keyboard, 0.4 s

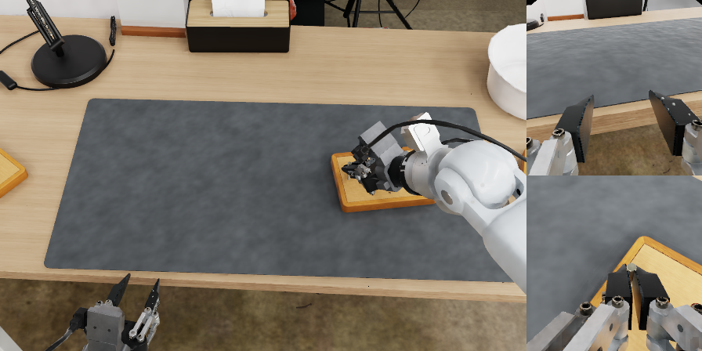R 147 796 626, -46 68 57, 76 -3 65, 6. L -189 809 411, 20 19 96, 98 -2 -20, 49. Camera 841, 0 79 61, 100 0 0

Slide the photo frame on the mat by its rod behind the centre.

R> a51 r1 s14 x6 L> d6 r9 w38 k6 e6 j3 x49
